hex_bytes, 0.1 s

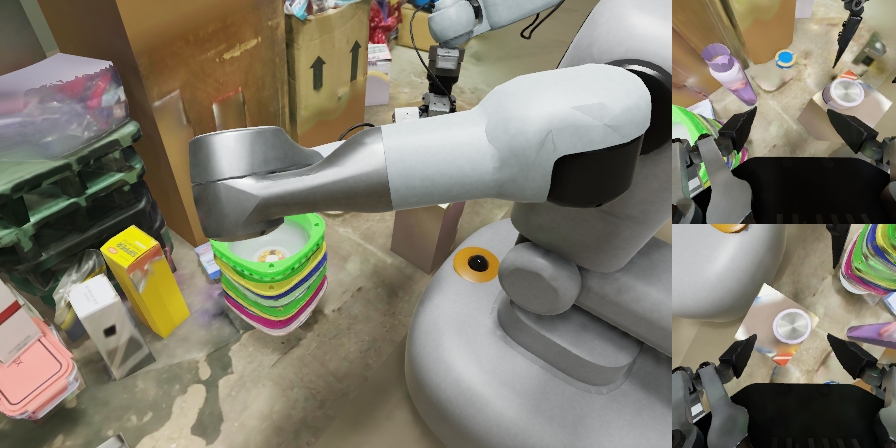R 220 735 867, -7 92 -39, -98 0 19, 92. L 110 723 791, -8 76 65, 100 3 9, 91. Camera 1053, 0 74 67, 100 0 0

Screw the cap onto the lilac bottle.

81880080D8008008000008048027FE7F98057FD00E
